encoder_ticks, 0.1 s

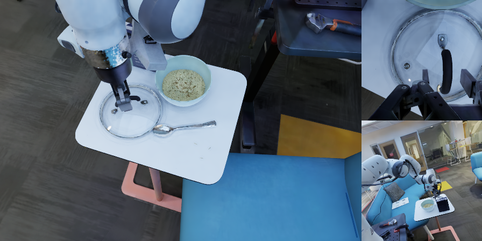R joints 25 68 14 -72 -19 138 22, 588 427 64, 0 0 -100, -38 93 1, 45. Camera 429 732 573, 3 -45 -89, -100 -7 1
2335,2827,2212,1232,1830,3623,2294,45

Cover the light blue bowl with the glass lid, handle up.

2338,2819,2207,1219,1827,3633,2298,45
